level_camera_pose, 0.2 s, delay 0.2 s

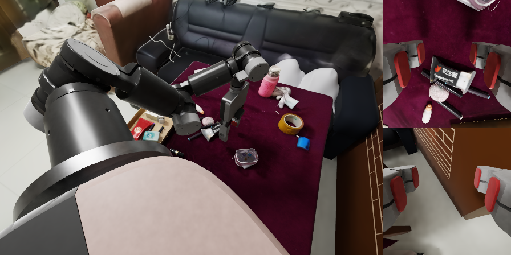R 677 735 -145, 64 66 39, 52 -1 -85, 106. L 182 710 530, 7 100 2, -64 6 -77, 88. Base. Head 58 52. Camera 776, 0 79 61, 100 0 0
R669684214564566539552499415106 L545677382507600502436506423088 B500500500 E500500

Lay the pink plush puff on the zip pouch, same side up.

L532679399501600501420502440088 E499500
